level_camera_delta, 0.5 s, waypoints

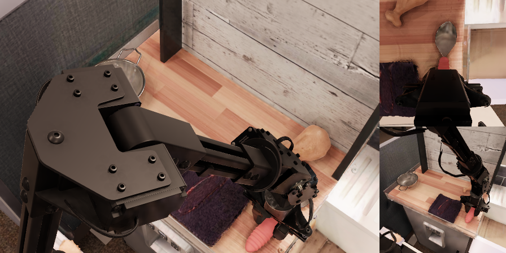R 110 604 219, 4 100 2, 74 -1 -67, 21. Camera 619, 0 85 52, 100 0 0

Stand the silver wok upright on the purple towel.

R500502500501502501515
